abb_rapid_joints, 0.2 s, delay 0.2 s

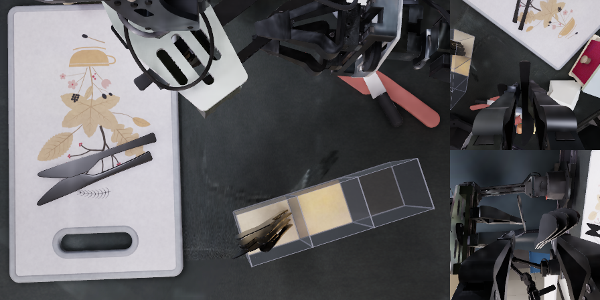R joints -2 -8 61 7 -52 87, 30 -50 222, 13 99 0, -1 0 -100, 37. L joints 0 14 -18 2 94 -36, -1 43 240, 0 -2 -100, 78 62 -1, 10. Camera -116 -2 709, 7 -2 -100, 0 -100 2
T_ROB_R: MoveAbsJ [-1.5,-8.5,60.8,6.9,-52.2,87.3], vmax, fine, tool0;
T_ROB_R: g_MoveTo 37.2;
T_ROB_L: MoveAbsJ [0.3,13.7,-18.4,1.8,93.9,-35.8], vmax, fine, tool0;
T_ROB_L: g_MoveTo 9.9;

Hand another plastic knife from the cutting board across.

T_ROB_R: g_MoveTo 37.4;
T_ROB_L: MoveAbsJ [0.3,26.8,-38.1,1.7,100.9,-35.6], vmax, fine, tool0;
T_ROB_L: g_MoveTo 2.8;
